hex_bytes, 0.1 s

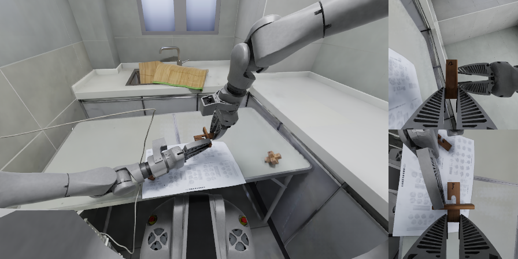R 87 406 520, -16 95 28, -26 -31 91, 26. L 54 426 482, 88 -8 46, 7 -95 -30, 26. Base. Camera 554, 0 59 81, 100 -1 0

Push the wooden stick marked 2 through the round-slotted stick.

800800800800800800A7E800800800800800800FFF800800800
